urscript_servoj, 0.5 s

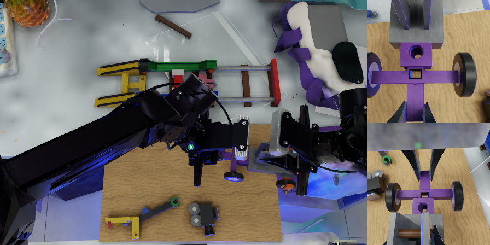R joints -2 69 45 -55 -53 -78, 218 -174 135, 14 77 -62, 98 -18 0, 22. L joints -52 110 85 -39 24 44, 233 -93 89, -9 -57 -82, -99 17 -1, 14. Camera -5 -2 855, 37 -2 -93, -4 -100 1
servoj([-0.0414, 1.2119, 0.7928, -0.9560, -0.9174, -1.3559]) # right
rq_move(191) # right
servoj([-0.9084, 1.9279, 1.4817, -0.6822, 0.4137, 0.7656]) # left
rq_move(215) # left

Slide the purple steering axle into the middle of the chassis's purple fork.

servoj([-0.0414, 1.2119, 0.7933, -0.9560, -0.9185, -1.3560]) # right
rq_move(255) # right
servoj([-0.9375, 1.9624, 1.5288, -0.6826, 0.4057, 0.7391]) # left
rq_move(255) # left
